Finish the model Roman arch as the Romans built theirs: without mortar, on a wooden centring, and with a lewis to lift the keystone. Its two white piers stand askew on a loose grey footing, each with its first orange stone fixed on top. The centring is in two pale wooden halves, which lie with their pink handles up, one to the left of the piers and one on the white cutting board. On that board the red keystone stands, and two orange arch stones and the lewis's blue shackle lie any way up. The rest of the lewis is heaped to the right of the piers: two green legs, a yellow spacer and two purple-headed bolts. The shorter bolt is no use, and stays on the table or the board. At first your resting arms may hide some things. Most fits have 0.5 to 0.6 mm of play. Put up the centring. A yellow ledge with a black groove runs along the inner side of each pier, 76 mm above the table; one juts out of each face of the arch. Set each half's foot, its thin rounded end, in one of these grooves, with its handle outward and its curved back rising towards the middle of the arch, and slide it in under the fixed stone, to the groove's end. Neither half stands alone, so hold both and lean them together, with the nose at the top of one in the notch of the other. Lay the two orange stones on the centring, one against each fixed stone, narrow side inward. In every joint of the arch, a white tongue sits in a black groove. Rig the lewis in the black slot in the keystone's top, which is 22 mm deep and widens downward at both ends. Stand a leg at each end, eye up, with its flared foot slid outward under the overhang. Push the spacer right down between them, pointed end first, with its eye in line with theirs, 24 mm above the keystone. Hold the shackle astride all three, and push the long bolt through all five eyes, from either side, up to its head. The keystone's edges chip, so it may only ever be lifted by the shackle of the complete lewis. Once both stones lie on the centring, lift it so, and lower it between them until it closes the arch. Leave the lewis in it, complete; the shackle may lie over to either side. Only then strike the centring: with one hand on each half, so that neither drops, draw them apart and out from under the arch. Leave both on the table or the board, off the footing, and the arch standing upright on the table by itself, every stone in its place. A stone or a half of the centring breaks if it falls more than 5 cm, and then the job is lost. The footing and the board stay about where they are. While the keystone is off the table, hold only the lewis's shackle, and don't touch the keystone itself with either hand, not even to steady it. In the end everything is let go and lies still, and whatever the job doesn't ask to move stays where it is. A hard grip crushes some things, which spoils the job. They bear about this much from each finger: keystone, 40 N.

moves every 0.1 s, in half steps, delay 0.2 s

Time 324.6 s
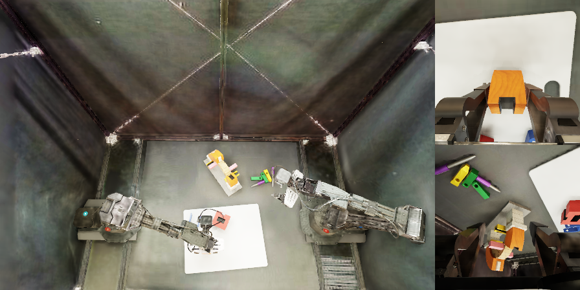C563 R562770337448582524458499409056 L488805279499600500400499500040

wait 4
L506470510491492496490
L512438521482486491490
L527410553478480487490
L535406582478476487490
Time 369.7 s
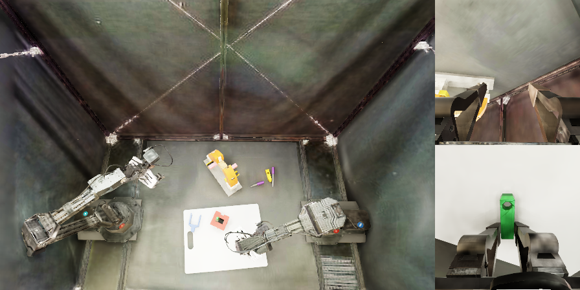C563 R535809287520597515443499582016 L434771358541581541429499571056

R496498498499500502509 L543468443509508491500
R493498501 L549488437509510495500
R496498500 L552502434510510498500
L535508452508508502500
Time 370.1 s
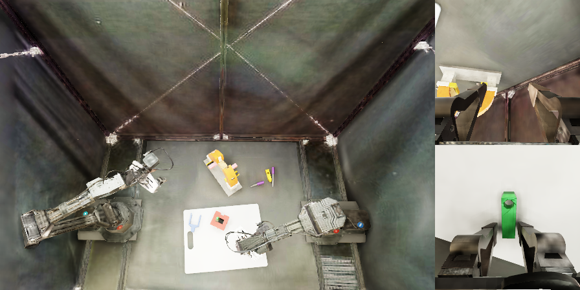C563 R536809287521597515443499582028 L441766350546578543429502571056

R496498498499500502507 L535512457508506502479
R496498500499500502507 L539510457510502498479
R496498500 L551510442511506496488
L541508453510508498500
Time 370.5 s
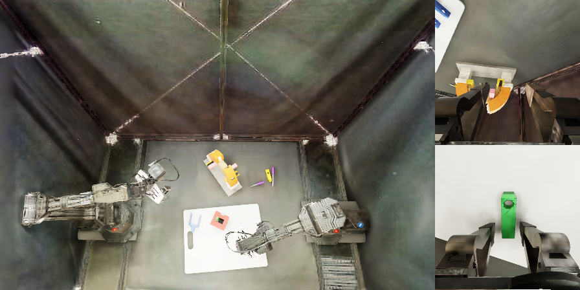C563 R536809287520597515443499582034 L448767340549575544430503572037

R493484496 L539512457509506500500
R489472495498500504500 L546512456510504498500
R481460493497500505500 L557510443509506495500
R481462493496500507500 L544506457508504497500
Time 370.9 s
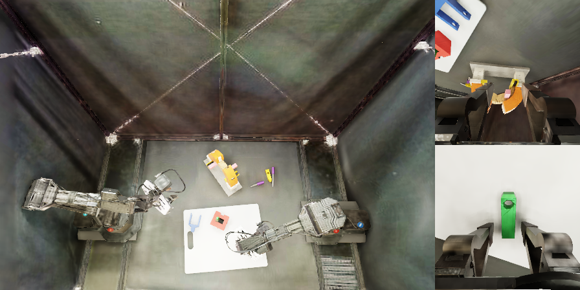C563 R536809287521597515443499582035 L456769331552573545432502573036

R483460494 L543508459508504497500
R485456490 L549510455509504495500
R485452490 L558514446510504494500
R487460491 L544508457507504495500
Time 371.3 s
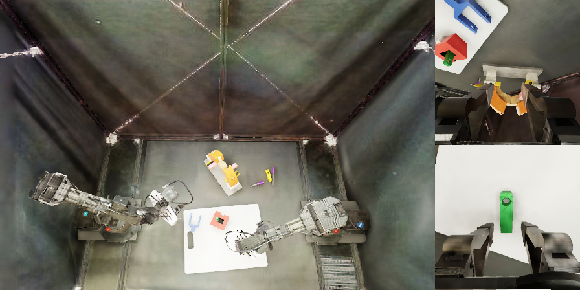C563 R534804286519597515443499582035 L464772322554570546433502574036

R494470499493490505500 L545508458507504495500
R499476506488482507500 L550510458507504495500
R503480513483480507500 L557516448507504495500
R504486511488488505500 L543510459507504495500
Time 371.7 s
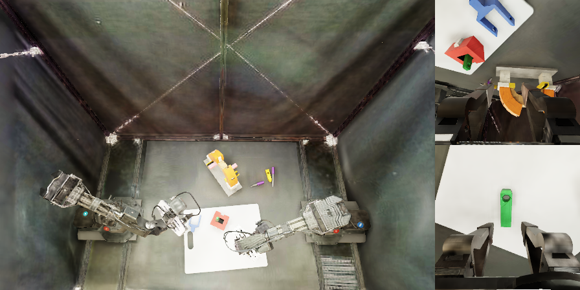C563 R533799286517598512439501579035 L472776314556568547434501575036

R506486523488488507500 L544512459507504495500
R510486534485482508500 L551514456508504493500
R511484546482480509500 L556518449508504493500
R507486537488488507500 L542510460505504494500
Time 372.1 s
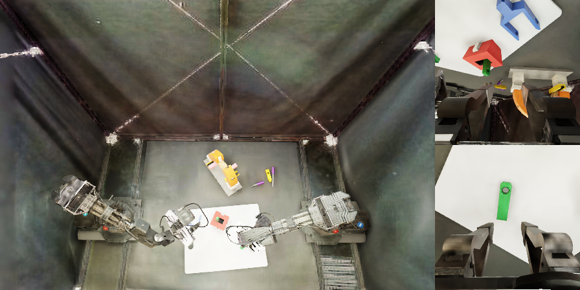C563 R535798291513599506430505572035 L480780306558566548435501576036

R508488542488488507500 L544512461505504494500
R515490552486484506500 L550516458506502492500
R517490566483482507500 L558522450508504493500
R512490553488488507500 L542512460505504494500
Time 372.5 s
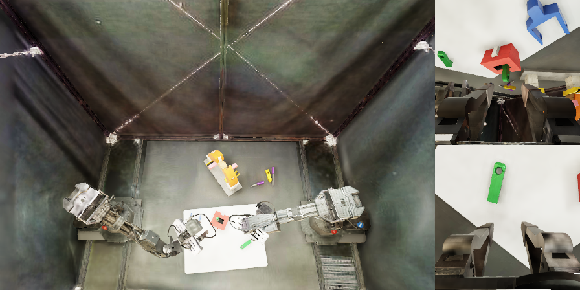C563 R537796299509600498423508563035 L488785298560563549436501577036

R515492552490490506494 L543514463505504494500
R517492555488486507494 L551514460506502492500
R519494570486484506495 L559522453507502490500
R513496555489490504500 L543510463506502492500
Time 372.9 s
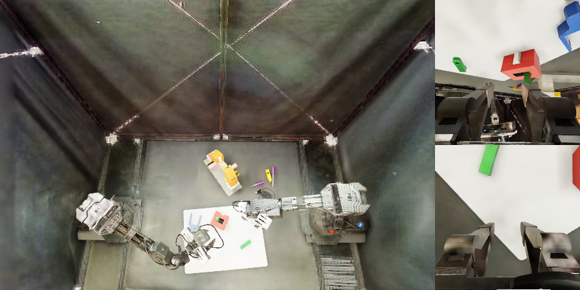C563 R540795310507599491417510554030 L497791291562561550438500578036

R512498553489490504500 L544510464506504492500
R516498559488486505500 L552514463505504489500
R517500575487486505500 L559522458508504488500
R512498557489492504500 L543510467507504490500
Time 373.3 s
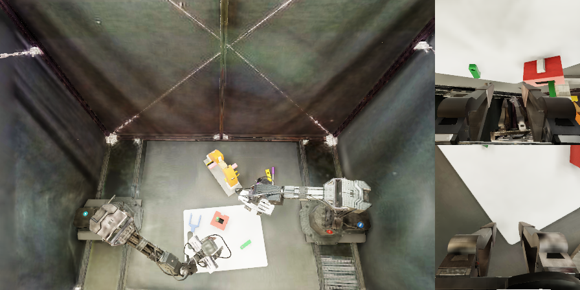C563 R542795321505599485412511546028 L505797284565557550439499579036

R513500555489492504500 L548510470507504490500
R511500559488486505500 L556514472506504487500
R516500577487486505500 L564520469510504485500
R509498558491492505500 L546508478506504487500
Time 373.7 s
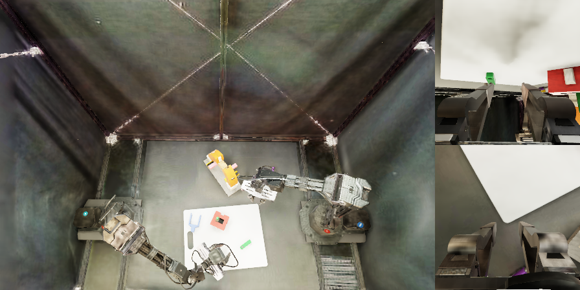C563 R546795331504598479409512539028 L512802279567554551441498580036

R508498555491492505500 L539494497504502491500
R511500559488486505500 L539486508503502490500
R514498576486484506500 L540488518503502490500
R510498561491492505500 L531484519502500492500
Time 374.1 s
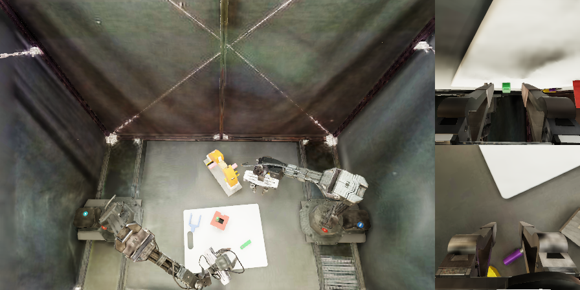C563 R549796343504596472405513529028 L520808276571549551443498582036

R509500558489490504500 L518480513501498494500
R509500564488484507500 L510480507
R514500576485484508500 L507480508
R511500559490492506500 L505480507
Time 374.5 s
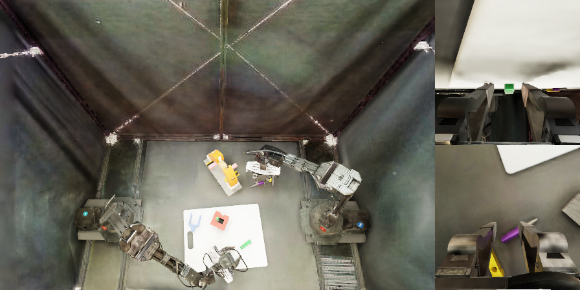C563 R553796354505594466403512520028 L523809277572548551443499582036

R509500558490488506500 L505480507
R511500563486480506500 L503482508
R516502577483480507500 L504482502
R520504577480480508500 L503484499
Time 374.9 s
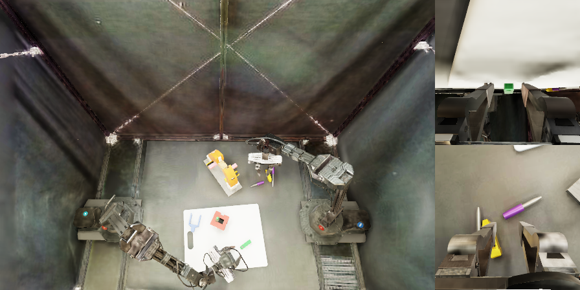C563 R556797365506591458401510509028 L523808278571547552442498582036

R518504567482478509500 L503484499
R513504555485478508500 L503486499
R503500535490488506500 L503492499
R501502525488484507500
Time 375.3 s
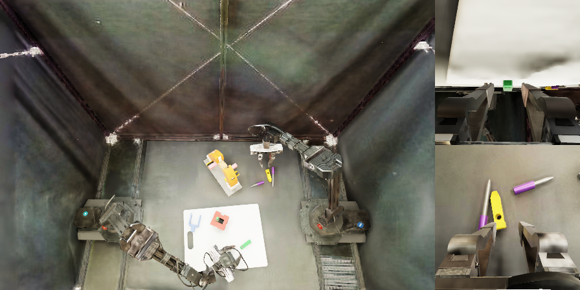C563 R560799377508585449400506495028 L524807278572547552442499581036

R503506521482476509500
R502504519485480508500
R502504510493490505500
R500504500
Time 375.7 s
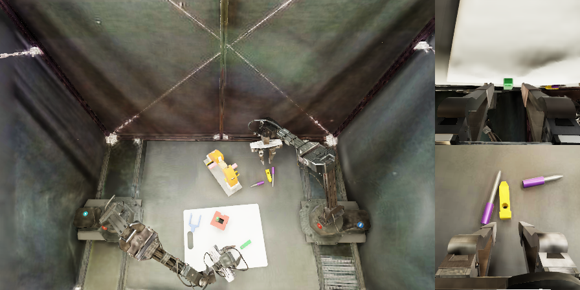C563 R562801380512580441401502484028 L524807278572547552442499582036

R496504494498498504500
R498508490
R499508488
R499510488497496501500
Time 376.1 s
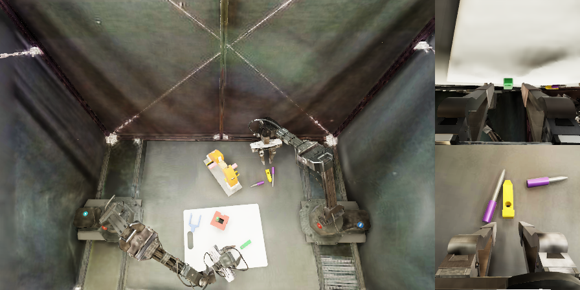C563 R562802380512580441402501482028 L524806278572547552442499582036

R497504492
R496502494
R495500496
R495498496
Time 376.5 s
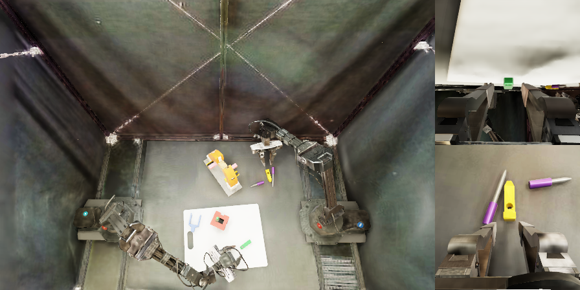C563 R563804378512579440402501482028 L524806278572546552442499582036

R493498496
R495498497
R496498498
R495496496
R497498496
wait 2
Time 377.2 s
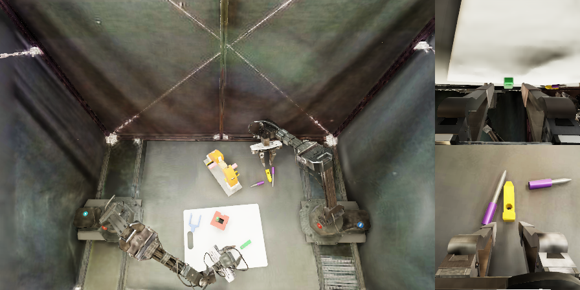C563 R563804378513579440402501481028 L524806278572546551442500582036

hold
R499506493 L511510510
R503514490 L520514519
R501514489 L523518522
R503514490 L516530521
R503516488 L512532517
